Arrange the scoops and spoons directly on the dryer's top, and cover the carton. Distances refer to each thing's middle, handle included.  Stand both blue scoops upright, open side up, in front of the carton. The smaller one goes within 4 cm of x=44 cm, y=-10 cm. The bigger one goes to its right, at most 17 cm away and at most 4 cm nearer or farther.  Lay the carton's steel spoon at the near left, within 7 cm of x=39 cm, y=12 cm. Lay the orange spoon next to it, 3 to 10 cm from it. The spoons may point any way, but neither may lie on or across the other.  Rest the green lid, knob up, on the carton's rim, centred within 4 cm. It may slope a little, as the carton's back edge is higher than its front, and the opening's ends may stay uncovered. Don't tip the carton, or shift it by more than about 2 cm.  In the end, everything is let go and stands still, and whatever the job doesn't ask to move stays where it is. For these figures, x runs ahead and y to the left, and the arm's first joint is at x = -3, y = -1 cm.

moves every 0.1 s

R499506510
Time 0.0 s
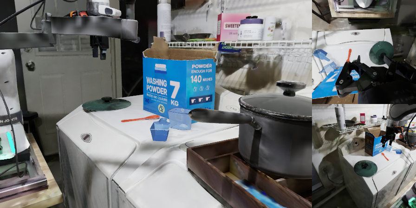C513 R439515508496600504446494584083e342430442

R498513521
R497521533
R496526542
R496530545500501500500
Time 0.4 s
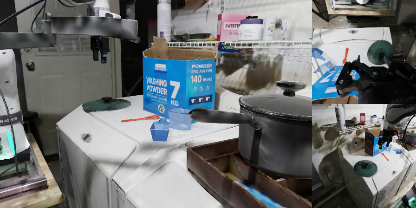C513 R438520516497600503445495583083e346429444

R497531545499501500500
R498531544499500500500
R499531544
R500530545499500499500
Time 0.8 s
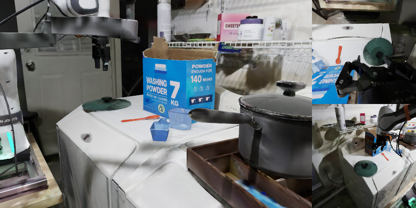C513 R437530527498600502444497582083e353426450

R500530545
R501529546
R502530545499500499500
R502531544
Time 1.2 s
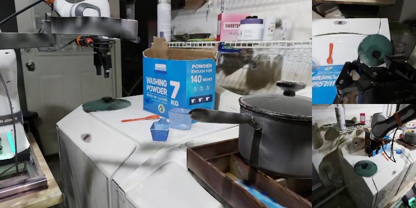C513 R436538537499600502443498582083e360425457

R503531541
R504524532
R505522526
R505519522498501499500
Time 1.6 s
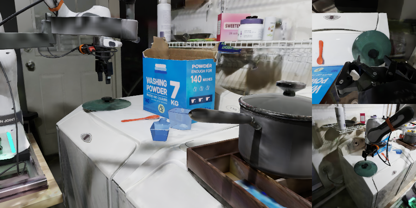C513 R436547547499600501442498582083e368426464

R504517520
R503515518
R503512516
R503510513
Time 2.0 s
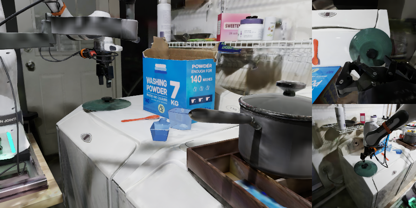C513 R435552550499600500442500582083e372427468

R504509510
R504509509
R503509508
R503509508
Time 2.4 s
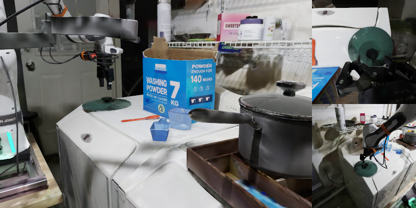C513 R436554551499600500443500582083e374427470

R502507508
R502505507
R502502507
R503500506
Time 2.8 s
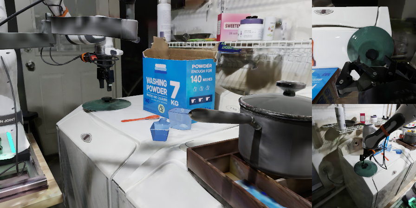C513 R436556551499600500443500582083e375427471

R503499506
R503499506
R503500506
R503500506
R502500505
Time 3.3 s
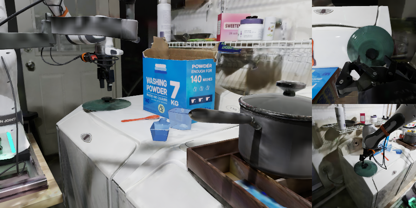C513 R436556552499600500443500582083e375427471

R501500504
R501500504
R501500504
R501500504
R502500504
R502500504
R501500503
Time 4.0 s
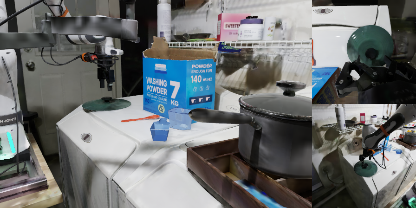C513 R436556552500600500443500582083e376427471

R501500502
R501500502
R501500502
R501500502
R501500502
hold
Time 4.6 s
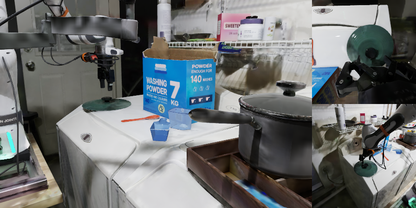C513 R436556553500600500443500582083e376428471

hold
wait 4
R500510500
R500518500
R500523500
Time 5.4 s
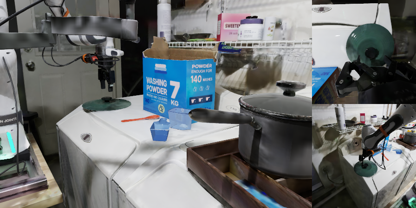C513 R437558553500600500443500582083e377428473

R499520499
R498518498
R498515497
R499513497
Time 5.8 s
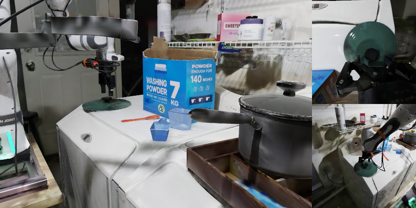C513 R437563554500600499443500582083e381429475

R499512496
R499512496
R499512496
R499512496
